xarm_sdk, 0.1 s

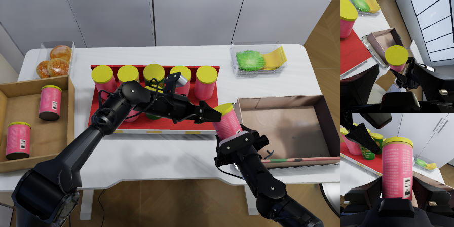R 295 -164 183, 87 21 -46, 35 -90 27, 68. L 321 -87 243, 4 -87 -49, -44 -45 77, 90. Camera -7 1 846, 48 1 -88, 1 -100 0
right.set_servo_cartesian([294.6, -163.7, 183.1, 149.6, -58.1, 48.0])
right.set_gripper_position(577)
left.set_servo_cartesian([320.7, -87.5, 242.5, 122.3, -24.0, -11.6])
left.set_gripper_position(764)

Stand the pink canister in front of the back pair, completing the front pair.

right.set_servo_cartesian([294.0, -162.9, 184.2, 150.4, -58.6, 47.3])
right.set_gripper_position(533)
left.set_servo_cartesian([320.3, -87.9, 242.9, 122.3, -24.0, -11.5])
left.set_gripper_position(770)
